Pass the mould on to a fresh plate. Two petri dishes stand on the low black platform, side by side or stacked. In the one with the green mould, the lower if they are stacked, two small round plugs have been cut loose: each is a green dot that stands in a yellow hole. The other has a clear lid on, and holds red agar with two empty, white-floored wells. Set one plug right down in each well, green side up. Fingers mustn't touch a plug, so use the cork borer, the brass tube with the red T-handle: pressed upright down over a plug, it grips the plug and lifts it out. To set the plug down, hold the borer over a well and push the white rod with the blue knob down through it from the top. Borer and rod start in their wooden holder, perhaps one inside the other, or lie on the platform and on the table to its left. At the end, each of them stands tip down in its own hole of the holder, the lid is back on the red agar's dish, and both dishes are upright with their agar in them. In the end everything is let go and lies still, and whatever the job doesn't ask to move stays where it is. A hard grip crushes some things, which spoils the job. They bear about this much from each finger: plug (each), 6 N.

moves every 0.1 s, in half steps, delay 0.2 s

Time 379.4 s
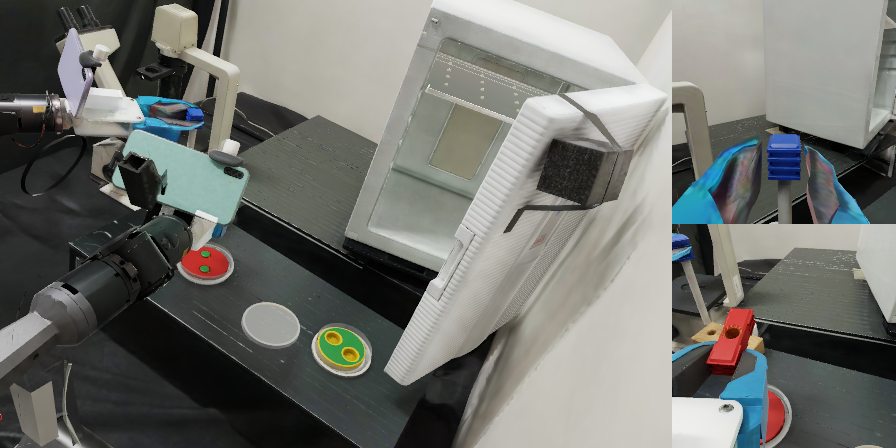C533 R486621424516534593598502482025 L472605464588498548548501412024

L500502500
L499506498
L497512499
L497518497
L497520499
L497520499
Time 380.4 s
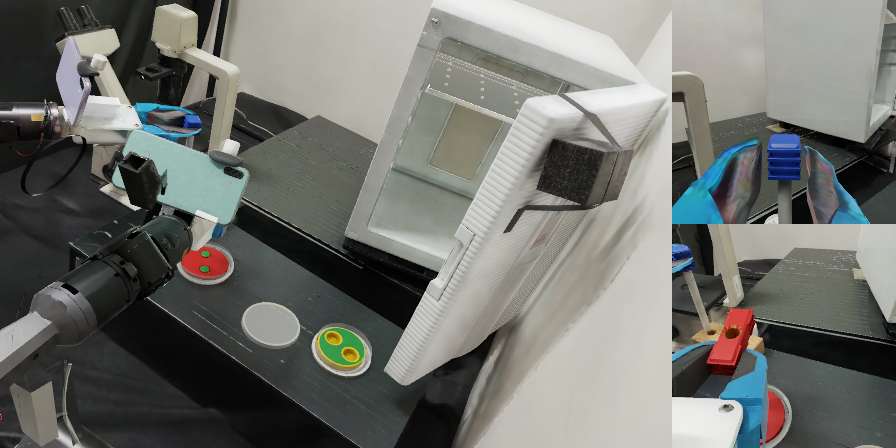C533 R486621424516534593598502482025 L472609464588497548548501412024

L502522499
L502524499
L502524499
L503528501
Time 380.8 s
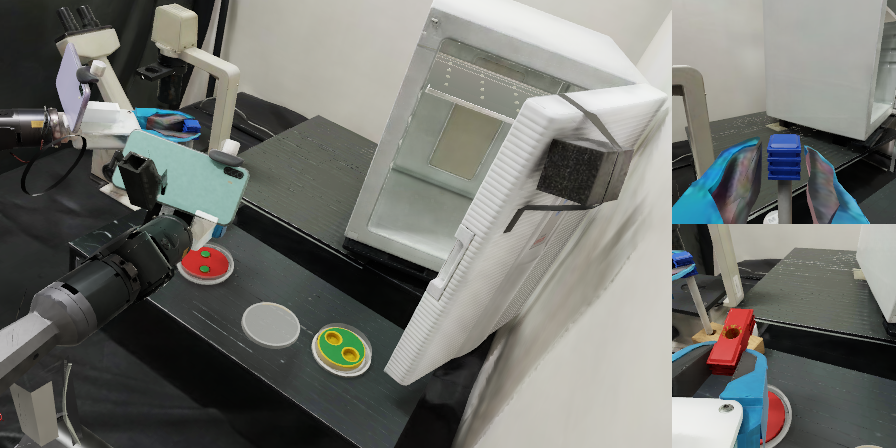C533 R486621424516534593598502482025 L472611464588496548548501412024

L504532501
L504534501
L503528501
L503518501
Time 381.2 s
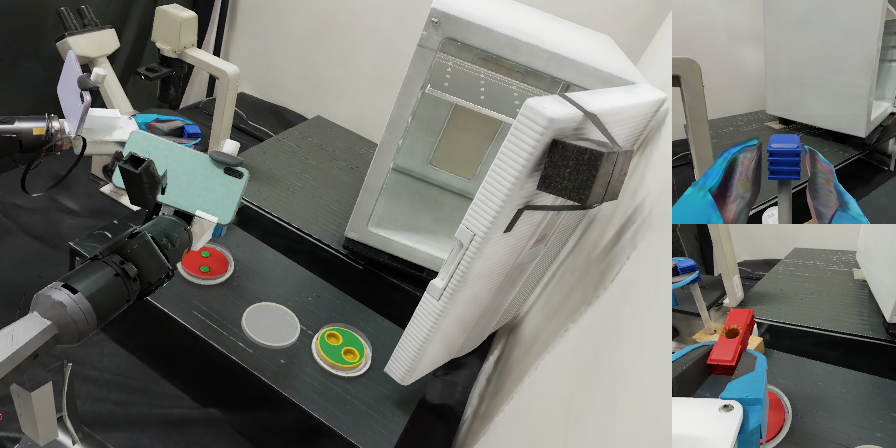C533 R486621424516534593598502482025 L472614464588497548548501412024

L500508500
hold
hold
hold
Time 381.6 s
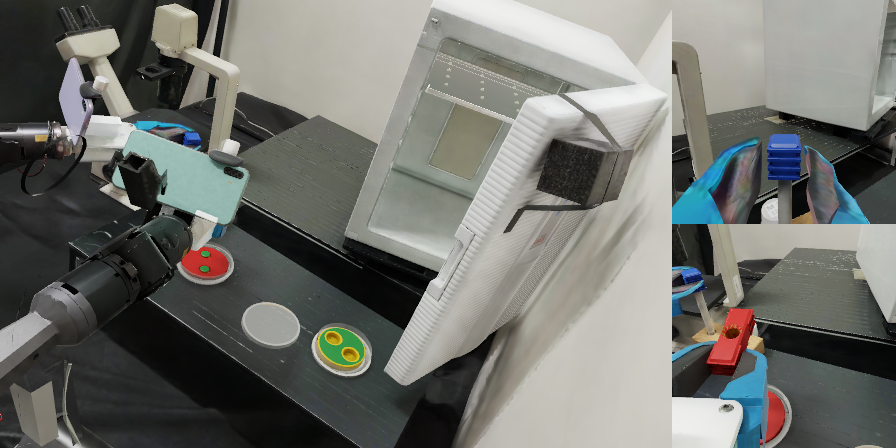C533 R486621424516534593598502482025 L472617465588498548548501412024

L499502498500500500523
L500502500500500500523
L500502500500500500514
hold
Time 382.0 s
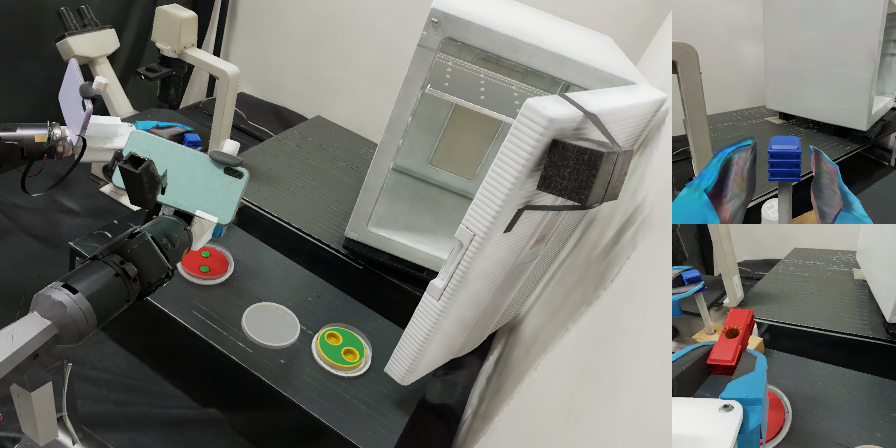C533 R486621424516534593598502482025 L472617464588497548548501412037

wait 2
R498500511 L489502493
R496500525498500501490 L479500488
R494500551492500503490 L461494478
R494496574490500501490 L448482471
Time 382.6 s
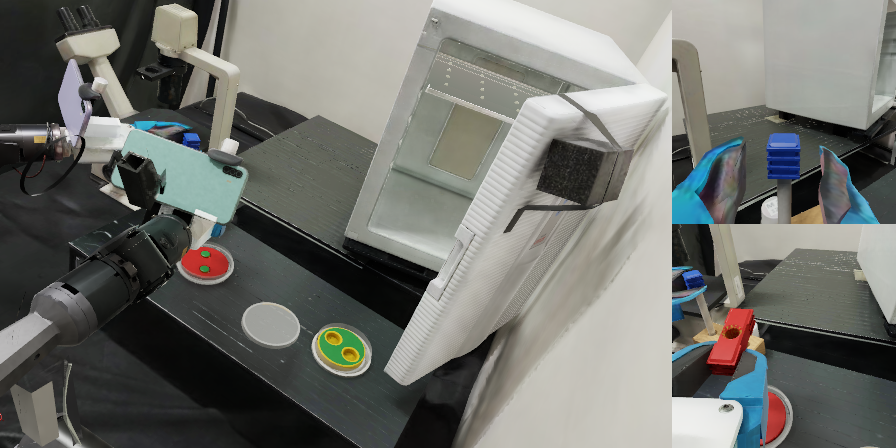C533 R485621425516534593598502482025 L472618464588498548548501412045

R497496566492500501490 L454480476
R497494571492500501490 L456482475
R495496573490498501490 L456486475
R492492575492498503490 L456488475
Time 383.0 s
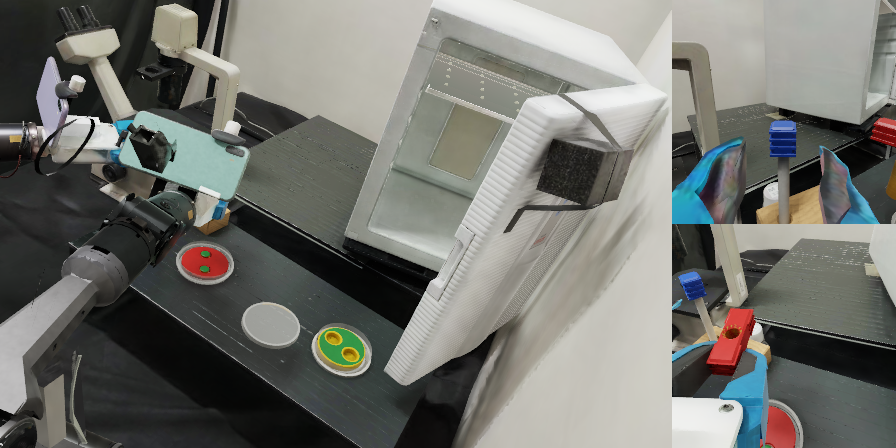C533 R484622435515540590599502483025 L465617460588498548548501412045

R496498550494500502490 L469492483
R496508537492500503490 L470496485
R498512532494500500490 L467496484
R498514530494500500490 L466496482
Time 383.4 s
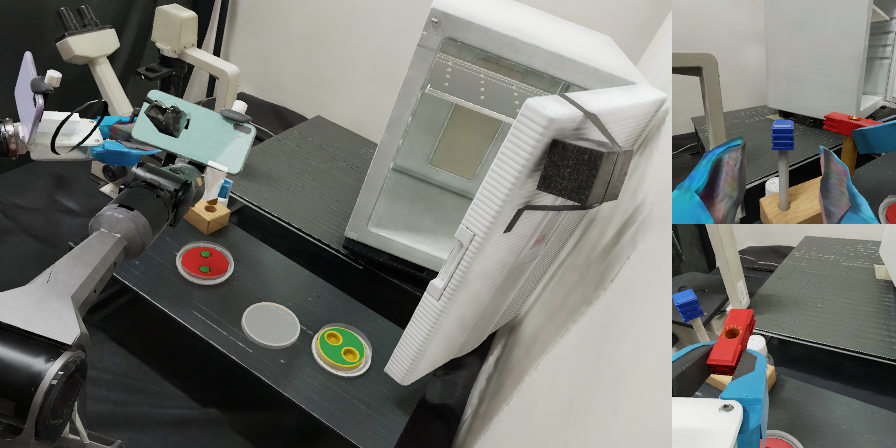C533 R483621445514543589599502484025 L459615457588497548548501412045

R496512527494500500490 L471496482
R500508523 L477498487
R501510515 L485500493
R501514508 L492500496
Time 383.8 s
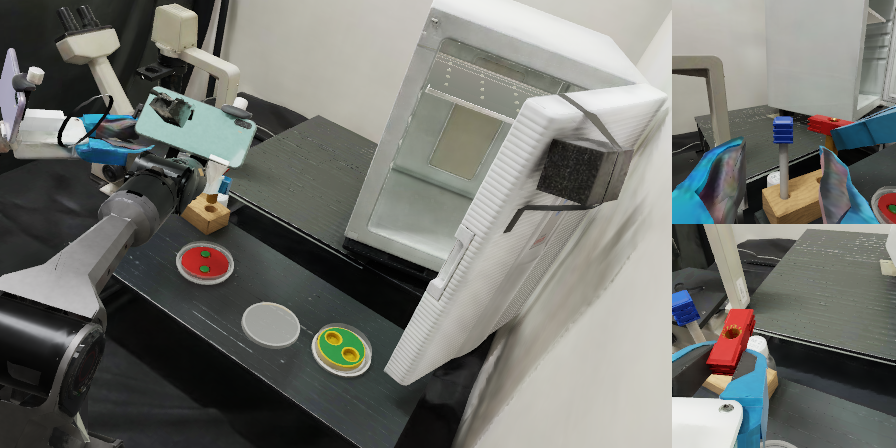C533 R482623449514546588599502484025 L454615454588496548548501412045

R502518506 L495500498
R502522506 L495498498
R502522506 L495498498
R502516506 L496498499
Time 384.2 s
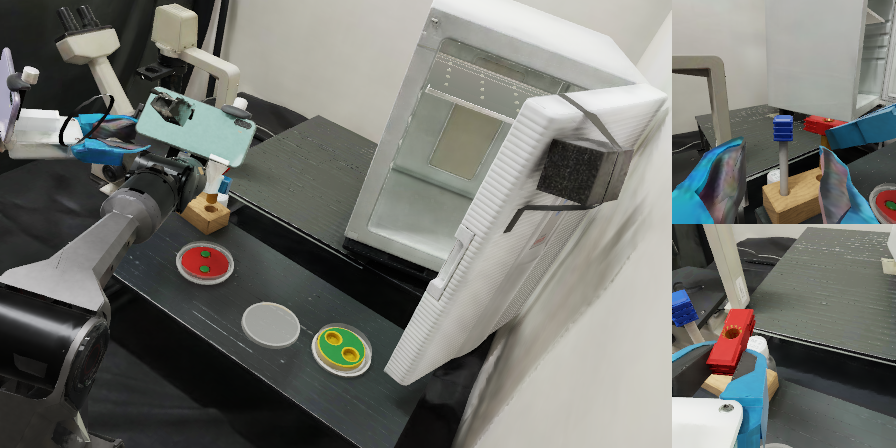C533 R482624450514546588599502483025 L453615454588497548548501412045

R502510506 L497500499
R502506506
R502506506
R502506506
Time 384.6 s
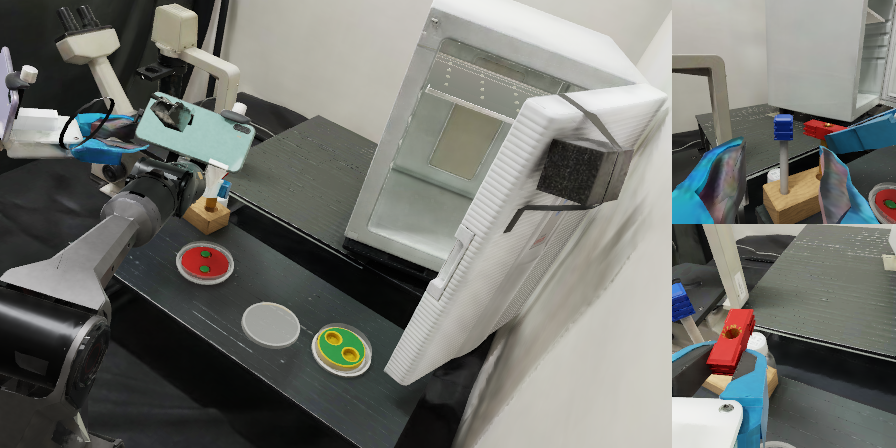C533 R482626450514546588599502483025 L452615453588497548548501412045

R501506504
R501504504
hold
hold
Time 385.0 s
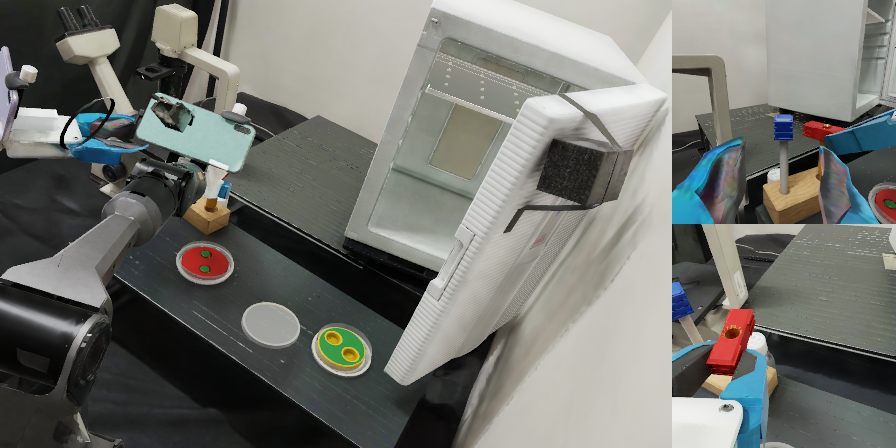C533 R482626451514547587599502483025 L452615453588497548548501412045

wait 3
R500500500
hold
R500504500
R499510498
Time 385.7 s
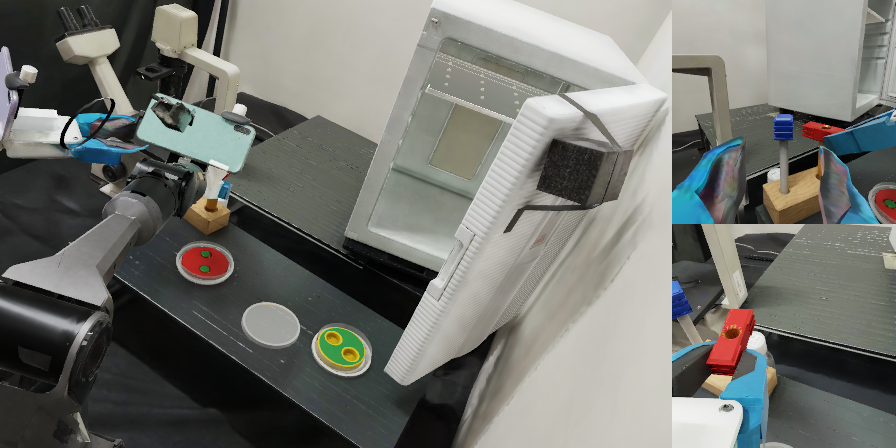C533 R482627451514547587599502483025 L452615453588497548548501412045

R499516498
R499520498
R499526498
R499526498
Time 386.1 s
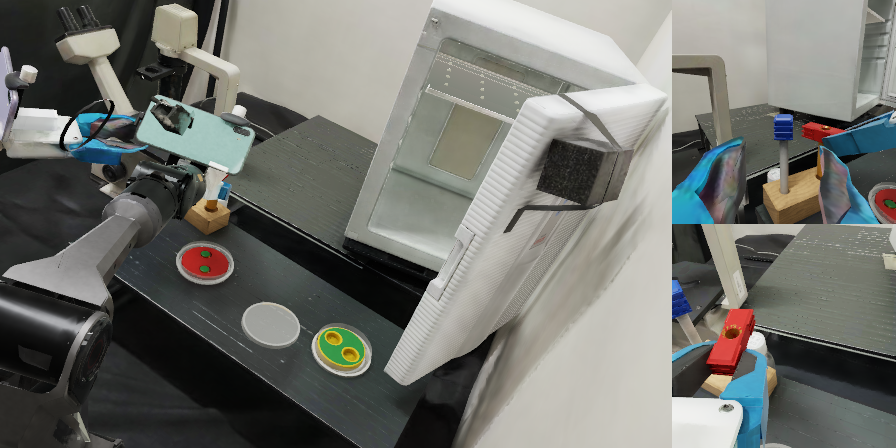C533 R482627451514546588599502483025 L452615453588497548548501412045

R500524500
R500522500
R500520500
R500522500
